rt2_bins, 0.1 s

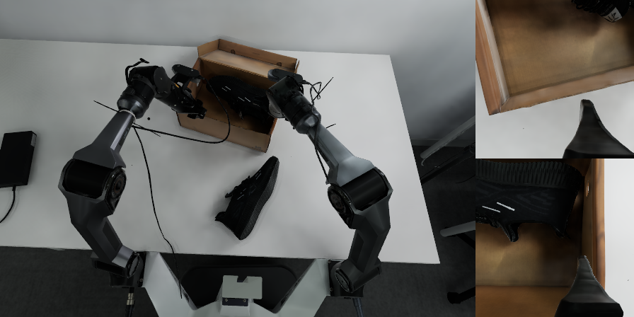R 430 -104 168, 40 -8 -92, -26 -96 -3, 43. L 419 139 166, 22 -35 -91, -49 -85 20, 38. Camera -48 8 882, 41 0 -91, 4 -100 2

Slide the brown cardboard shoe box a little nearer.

0 128 128 128 128 128 128 147 135 132 128 131 126 132 157
